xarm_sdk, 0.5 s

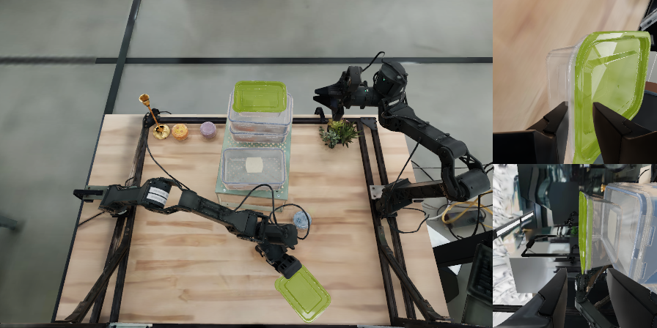R 240 -185 342, 4 100 1, 0 1 -100, 27. L -216 -105 51, -57 -49 -66, -51 -43 75, 18. Camera -299 14 1037, 42 1 -91, 1 -100 -1
right.set_servo_cartesian([240.0, -185.0, 341.6, -89.2, 0.1, -2.2])
right.set_gripper_position(285)
left.set_servo_cartesian([-216.0, -104.6, 50.7, 131.6, -0.1, -49.4])
left.set_gripper_position(188)

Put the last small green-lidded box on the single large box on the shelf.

right.set_servo_cartesian([238.0, -185.5, 343.5, -88.8, -0.9, -2.1])
right.set_gripper_position(287)
left.set_servo_cartesian([-220.1, -107.2, 74.3, 118.3, 0.5, -49.3])
left.set_gripper_position(0)
